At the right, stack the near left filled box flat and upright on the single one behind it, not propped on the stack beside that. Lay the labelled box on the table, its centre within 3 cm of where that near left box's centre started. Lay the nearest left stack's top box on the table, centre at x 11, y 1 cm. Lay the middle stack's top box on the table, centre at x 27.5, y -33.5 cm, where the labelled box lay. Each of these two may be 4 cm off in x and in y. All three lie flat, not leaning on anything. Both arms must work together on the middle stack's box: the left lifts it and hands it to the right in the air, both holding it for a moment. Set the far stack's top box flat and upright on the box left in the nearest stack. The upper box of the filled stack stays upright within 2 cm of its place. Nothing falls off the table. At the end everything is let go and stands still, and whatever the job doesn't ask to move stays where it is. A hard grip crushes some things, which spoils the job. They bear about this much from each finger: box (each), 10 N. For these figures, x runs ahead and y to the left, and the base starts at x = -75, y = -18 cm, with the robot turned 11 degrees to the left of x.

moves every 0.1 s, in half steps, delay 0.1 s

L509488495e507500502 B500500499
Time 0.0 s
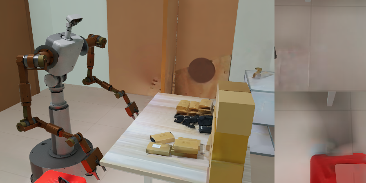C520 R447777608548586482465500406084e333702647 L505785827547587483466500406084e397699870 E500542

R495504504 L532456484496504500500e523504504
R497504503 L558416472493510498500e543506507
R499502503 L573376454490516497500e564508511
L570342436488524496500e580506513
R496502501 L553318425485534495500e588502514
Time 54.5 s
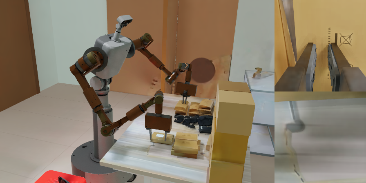C520 R535714612500600500595500468084e467690605 L596709741488598487408494538007e589672825 E500542

L499502498500500500495
hold
hold
hold
L498490501
L498478501
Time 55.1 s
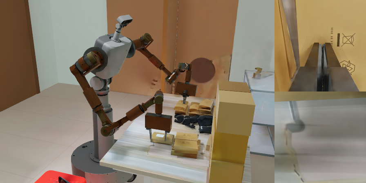C520 R535714612500600500595500468084e467690605 L596709741488598487408494538000e589672824 E500542

L502480499
L492486493502500508540
L481486489504500513540
L483486488503500512540
L492494493501500506540
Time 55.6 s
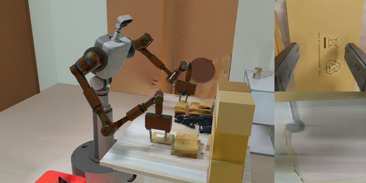C520 R535714612500600500595500468084e467690605 L592705740480598490409486539054e590671822 E500542

L499498498499500503530
L500500500500500500509
hold
hold
hold
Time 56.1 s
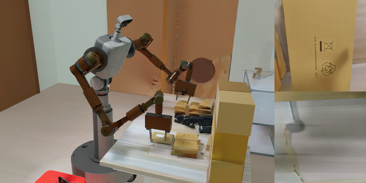C520 R535714612500600500595500468084e467690605 L592704740479597490409484539083e590671820 E500542

L503506501502496504500
L504512505503494505500
L504512505502494504500
L503512501502496504500
L500512500501500506500
L500510500
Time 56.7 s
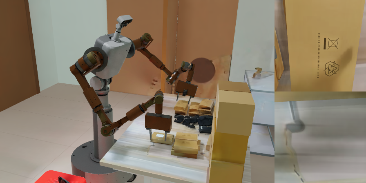C520 R535714612500600500595500468084e467690605 L593707741476597491408480535083e590671821 E500542

L500510500502500504500
L499510498
L499508498
L499508498
L498508501
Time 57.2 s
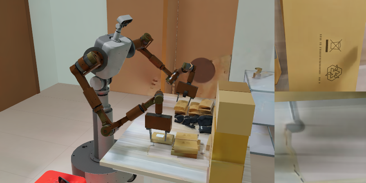C520 R535714612500600500595500468084e467690605 L593709741474596492409478534083e590672821 E500542

L498508501
L500506500
L499506498
L500504500
L498504501
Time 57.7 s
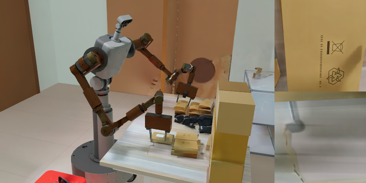C520 R535714612500600500595500468084e467690605 L593710741474596491409478534083e589672821 E500542

L497506499
L500504500
L498502501
L496502500
L494502501499500498500
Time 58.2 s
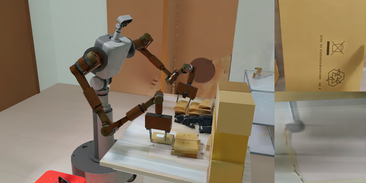C520 R535714612500600500595500468084e467690605 L592710741474596491409478534083e589673821 E500542

L496502502
L496502502
L496502502
hold
hold
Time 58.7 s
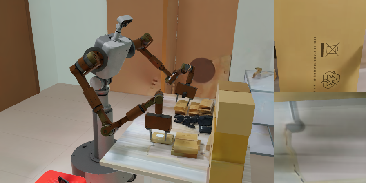C520 R535714612500600500595500468084e467690605 L591710741474596491409479535083e588673822 E500542

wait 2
L496504500501500497500
L490506503
L492506502498502496500
L496506502
L498510501499500494500
